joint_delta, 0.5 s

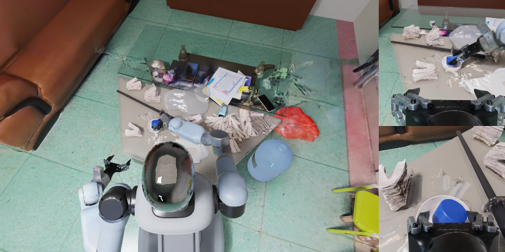R joints -1 88 -66 45 67 -16 -3, 629 192 49, 44 57 -69, 81 -59 2, 73. L joints 112 -78 -72 -136 -19 33 39, 294 329 255, 78 -22 -58, -26 -97 2, 103. Camera -117 -46 1388, 48 -1 -88, -2 -100 1

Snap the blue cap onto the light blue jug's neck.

R491506495488500499489442
